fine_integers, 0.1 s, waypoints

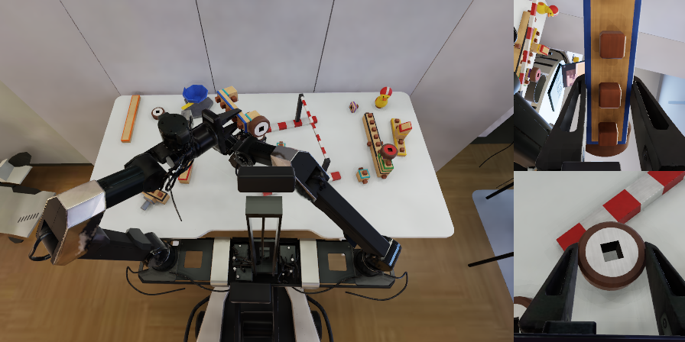R 402 32 48, 83 -25 -51, -38 -91 -18, 51. L 269 74 312, 71 -69 -14, 22 2 98, 31. Camera -173 1 859, 47 3 -88, 3 -100 -2
40153,3184,4757,26057,-6624,15383,5086,26873,7392,31231,15344,8134,4682,3132

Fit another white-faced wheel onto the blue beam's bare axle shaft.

45527,3436,10223,29852,-2907,15946,1002,26835,7513,31305,15319,8153,4688,0
